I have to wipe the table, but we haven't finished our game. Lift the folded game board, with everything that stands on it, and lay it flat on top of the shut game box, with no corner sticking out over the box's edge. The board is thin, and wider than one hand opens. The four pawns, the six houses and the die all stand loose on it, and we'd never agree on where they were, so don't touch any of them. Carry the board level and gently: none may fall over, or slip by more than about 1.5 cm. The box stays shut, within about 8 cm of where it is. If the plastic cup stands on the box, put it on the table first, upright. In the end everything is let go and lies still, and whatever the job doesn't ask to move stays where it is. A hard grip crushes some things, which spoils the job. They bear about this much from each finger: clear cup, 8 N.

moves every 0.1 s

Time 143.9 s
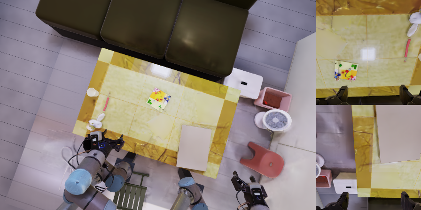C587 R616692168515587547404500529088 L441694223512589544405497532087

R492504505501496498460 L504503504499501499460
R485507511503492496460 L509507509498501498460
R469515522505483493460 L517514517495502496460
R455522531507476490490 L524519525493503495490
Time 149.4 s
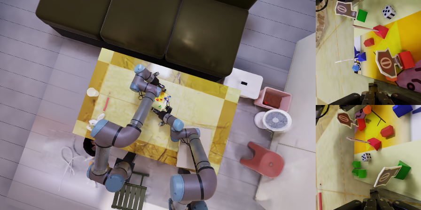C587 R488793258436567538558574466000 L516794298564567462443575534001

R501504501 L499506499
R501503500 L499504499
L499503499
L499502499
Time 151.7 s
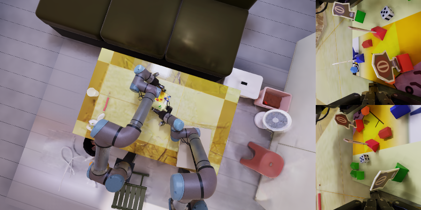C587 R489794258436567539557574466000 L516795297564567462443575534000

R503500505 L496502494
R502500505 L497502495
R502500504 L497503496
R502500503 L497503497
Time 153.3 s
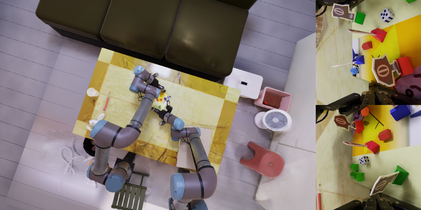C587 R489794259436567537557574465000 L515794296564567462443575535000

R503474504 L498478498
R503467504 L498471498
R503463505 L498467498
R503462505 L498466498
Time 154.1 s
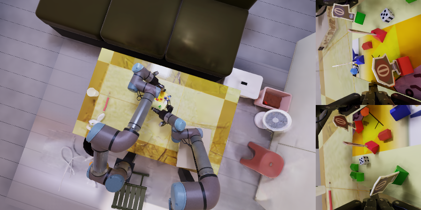C587 R489781258436567537557574465000 L515782296564567462443575535000

R503482505 L498486499
R503486505 L498490499
R503490505 L498494499
R503492505 L499496499
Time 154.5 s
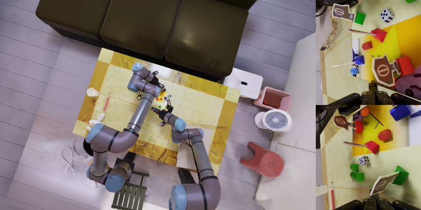C587 R489778258436567537557574465000 L515779296564567462443575534000

R503493505 L499497499
R503494505 L499498499
R503494505 L499498498
R503494505 L499498498
R503494505 L499498498
R504494504 L499498498
R504495504 L499498498
R505495503 L500499497
R505495502 L500499496
R508495499 L502499494
R510495497 L505499492
R514495493 L508498489
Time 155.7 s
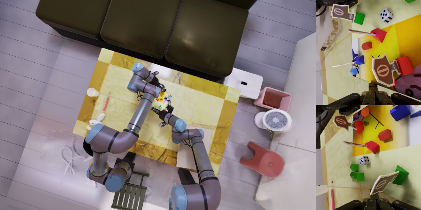C587 R490778258436567537557574465000 L516779295564567462443574534000

R516495489501499499500 L510498486499499501500
R520495484 L514498481499498501500
R523496480501498499500 L516498478
R528496475501497500500 L520498473499497500500
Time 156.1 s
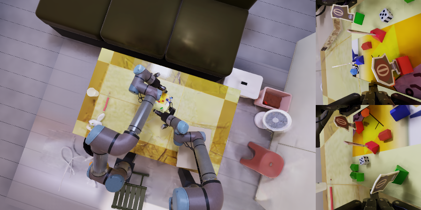C587 R494778253436567536558574466000 L519779291564567462442574533000

R531496471501497500500 L523498469499496500500
R536496466501496500500 L527498464500495500500
R539496462501496500500 L530498460500495500500
R543496457501495500500 L533498456500495500500
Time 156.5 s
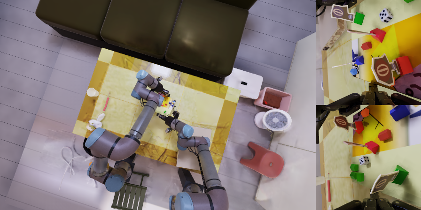C587 R501778245434567534559574468000 L525779284565567465441574531000

R546496454501495499500 L536497452499495500500
R549496450501495499500 L538497448499494500500
R552496447502494499500 L541497445499494500500
R555496443502494500500 L543498442499493500500
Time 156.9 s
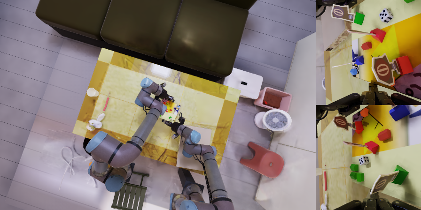C587 R511778234433567531560574470000 L533779274567567468440574529000

R557496441502494500500 L545498440499493500500
R558496439502493500500 L546498437499493500500
R559496438501493500500 L547498436499493500500
R559496437501493500500 L548498435499493500500
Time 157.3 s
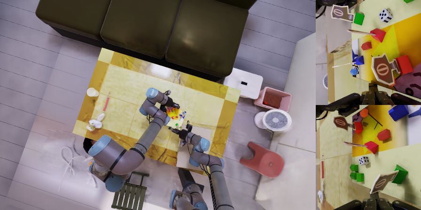C587 R526778217431567527562574474000 L545779258569567472438574525000

R560496437501493500500 L548498434499493500500
R559496437502493500500 L548498434499493500500
R559496438502493500500 L547498434499493500500
R557496440502493500500 L546498435499493500500
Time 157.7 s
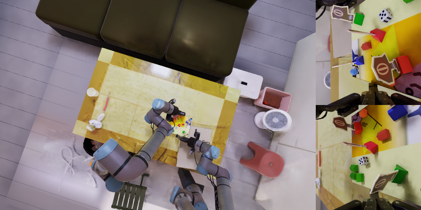C587 R538778203429567523563574478000 L555779246570567476436574521000

R556496441502493500500 L546497436499493500500
R553496444502493500500 L544497439499494500500
R551496446502494500500 L543497441499494499500
R548496450502494500500 L540498444499495499500
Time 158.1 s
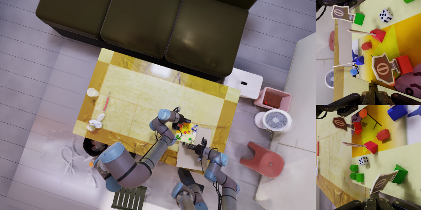C587 R553778187428567518564574482000 L567779230572567481435574517000

R545496453502495499500 L537498447499495499500
R541497458502495499500 L534498451499496500500
R538497462502495499500 L531498454499496500500
R534499467502496500500 L528500459499497500500
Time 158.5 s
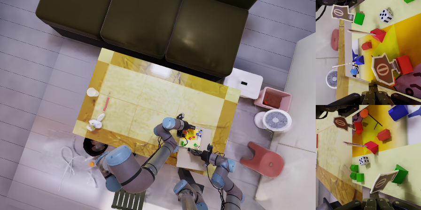C587 R563777175427567515565574485000 L575779220572567485434574514000

R531501471502496500500 L525501463
R526503476501497500500 L522503468499498500500
R523505480 L519506471
R519507484 L515509476
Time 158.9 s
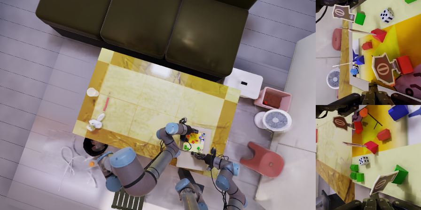C587 R569778168427567513565575487000 L580779213573567487434574512000

R516508488 L512510479
R512509492 L509510483499500500500
R509509495502499499500 L507510486
R507507498 L505508489
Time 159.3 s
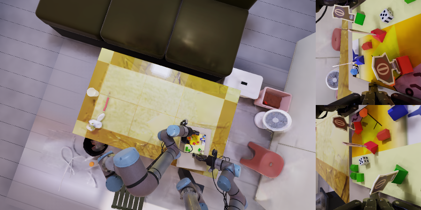C587 R572781165426567513565575488000 L582781210573567487434574511000

R505506500 L504507491
R504504502 L503505493
R503502503 L502504493
R503500503 L502502494
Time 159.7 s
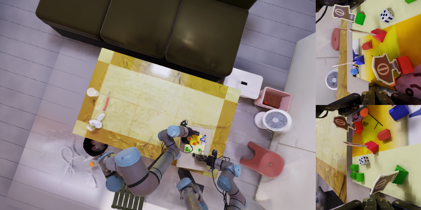C587 R572782164427567512566575489000 L583783209573567488434574511000

R503500504 L501501494
R502499504 L501501494
R502499504 L501500494
R502499504 L501500494
R502499504 L501500494
R502499504 L501500494
R502499504 L501500494
R502500504 L502501494
R502501504 L502502494
R502500504 L502502494
R502500504 L502502494
R502500502 L502501495
